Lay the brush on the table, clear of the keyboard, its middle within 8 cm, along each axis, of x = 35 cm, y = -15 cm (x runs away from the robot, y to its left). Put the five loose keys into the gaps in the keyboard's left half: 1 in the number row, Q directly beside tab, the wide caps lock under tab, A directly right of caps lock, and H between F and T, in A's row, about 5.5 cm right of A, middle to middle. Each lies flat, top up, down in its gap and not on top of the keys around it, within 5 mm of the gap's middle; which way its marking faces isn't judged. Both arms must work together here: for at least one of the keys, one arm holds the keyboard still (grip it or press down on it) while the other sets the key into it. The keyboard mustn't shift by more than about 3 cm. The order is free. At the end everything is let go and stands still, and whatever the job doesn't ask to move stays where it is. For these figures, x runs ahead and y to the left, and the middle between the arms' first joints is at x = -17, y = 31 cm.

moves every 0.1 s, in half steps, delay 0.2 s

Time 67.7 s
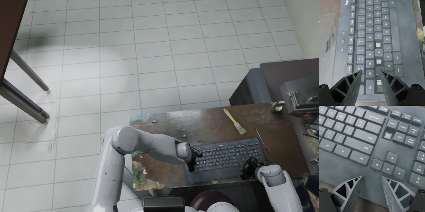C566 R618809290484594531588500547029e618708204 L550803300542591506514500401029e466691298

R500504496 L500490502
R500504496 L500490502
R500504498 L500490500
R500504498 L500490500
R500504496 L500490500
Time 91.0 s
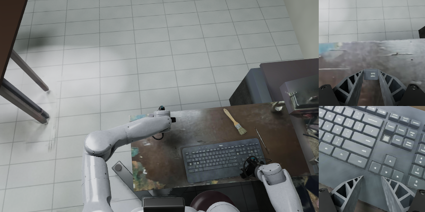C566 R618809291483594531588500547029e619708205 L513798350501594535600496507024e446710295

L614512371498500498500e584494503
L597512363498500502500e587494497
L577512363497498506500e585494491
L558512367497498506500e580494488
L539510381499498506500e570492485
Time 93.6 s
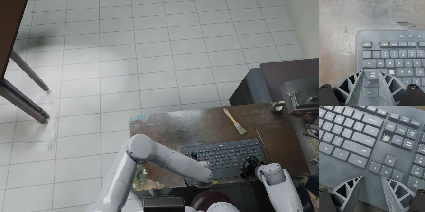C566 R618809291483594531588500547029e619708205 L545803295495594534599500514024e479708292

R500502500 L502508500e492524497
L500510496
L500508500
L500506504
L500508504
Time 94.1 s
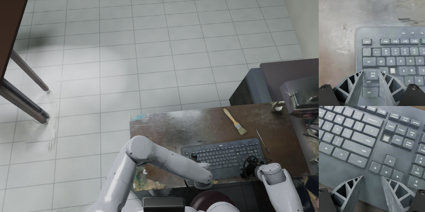C566 R618809291483594531588500547029e619708205 L545805294495594534599500514024e479711291

L502508504
L502508504
L502508504
L502508504
L502504502
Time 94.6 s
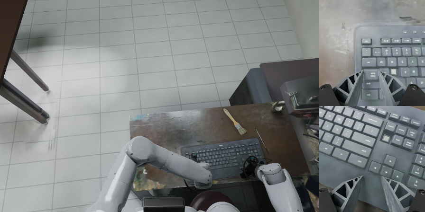C566 R618809291483594531588500547029e619708205 L545807295495594534599500514024e479712291

hold
hold
hold
L500500502500500500514
L500500502500500500507
hold
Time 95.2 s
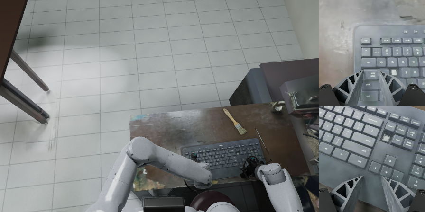C566 R618809291483594531588500547029e619708205 L546807295495594534599500514029e479712291

hold
R500492500 L500486500
R500482500504498500500 L500474500
R500472500506498503500 L502468502
R502472498506498503500 L500468502
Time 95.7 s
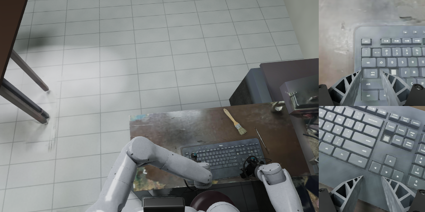C566 R618807291483593531588500548029e619708205 L546805295495594534599500514031e479711291

R502474498506498503500 L500468502
R502476498 L500472500
R502474498504498502500 L500472500
R502472498506496503500 L500470500
R502474498506498503500 L500468502
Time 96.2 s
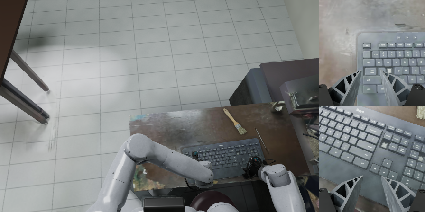C566 R618801291480592535587500549029e617707201 L546798295495594534599500514031e478707293

R502474498506498503500 L500468502
R502472498 L500468502
R502474498504498502500 L500470500
R502486500 L500482500
R504496498 L500494500
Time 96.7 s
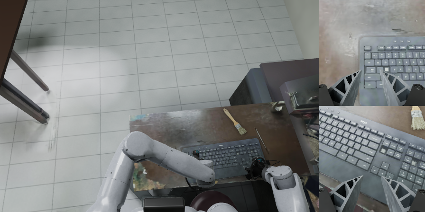C566 R617794291476589538586500552029e616706197 L546791295495594534599500514031e477703294

hold
hold
hold
hold
hold
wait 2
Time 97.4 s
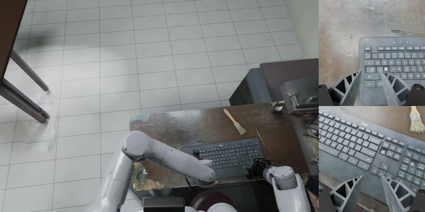C566 R618794291476589539586500552029e616706197 L546790295495594534599500514031e477702294

hold
hold
hold
hold
hold
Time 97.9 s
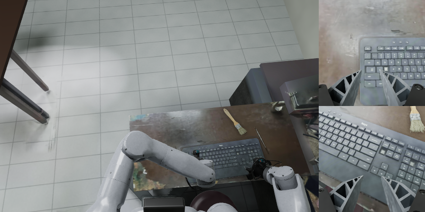C566 R618794291476589539586500552029e616706197 L546790295495594534599500514031e477702294

hold
hold
hold
hold
hold
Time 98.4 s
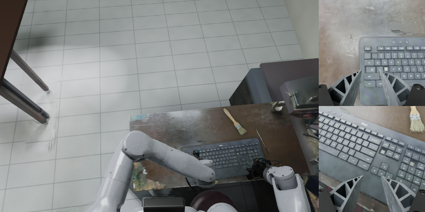C566 R618794291476589539586500552029e616706197 L546790295495594534599500514031e477702294

done
